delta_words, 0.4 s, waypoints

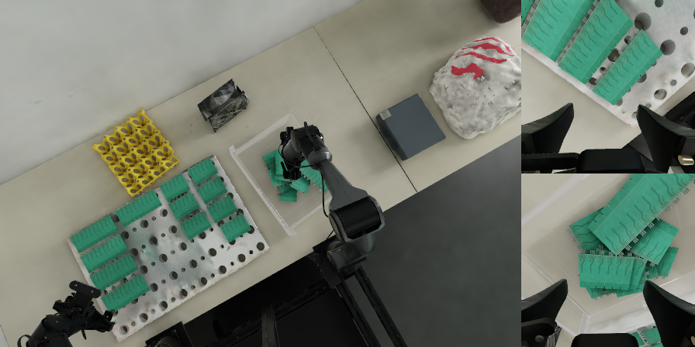R 88 1027 207, -14 99 -6, 6 -5 -100, 98. L -464 987 -235, -1 100 1, 93 1 -36, 82. Camera 1111, 0 99 15, 100 0 0

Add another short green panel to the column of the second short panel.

R right 3 up 1 away 2 cw 2 open 1 L left 3 up 4 near 10 tipnear 1 cw 18 tipright 1 close 1
